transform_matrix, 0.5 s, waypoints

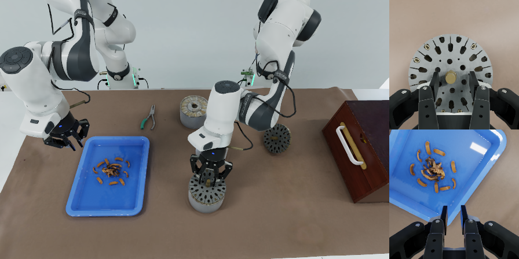R 599 -424 202, 0 0 -100, 50 -86 0, 21. L 705 4 116, 38 -12 -92, -27 -96 2, 45. Camera 1037 -77 865, -59 5 -80, 5 100 3
right matrix: 0.865 0.502 -0.005 0.599 0.502 -0.865 0.003 -0.424 -0.003 -0.005 -1.000 0.202; gripper: 0.021
left matrix: 0.885 -0.269 0.380 0.705 -0.240 -0.963 -0.125 0.004 0.399 0.019 -0.917 0.116; gripper: 0.045

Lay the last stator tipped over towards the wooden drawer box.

left matrix: 0.876 -0.261 0.405 0.709 -0.239 -0.965 -0.105 0.004 0.419 -0.005 -0.908 0.116
